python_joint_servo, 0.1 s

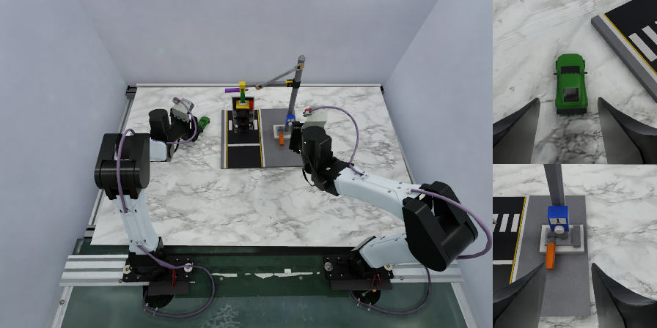R joints 33 84 42 23 31 8, 393 -145 159, 96 0 -27, 1 -100 2, 44. L joints 0 118 57 40 29 9, 516 235 50, 83 -46 -32, -48 -88 0, 57. Camera -108 40 840, 49 -1 -87, -1 -100 0
right.servo_j([0.583, 1.458, 0.741, 0.398, 0.549, 0.146])
right.gripper.move(0.044)
left.servo_j([-0.003, 2.054, 0.998, 0.697, 0.498, 0.164])
left.gripper.move(0.057)

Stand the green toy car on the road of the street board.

right.gripper.move(0.045)
left.servo_j([-0.048, 2.162, 1.086, 0.703, 0.424, 0.137])
left.gripper.move(0.058)
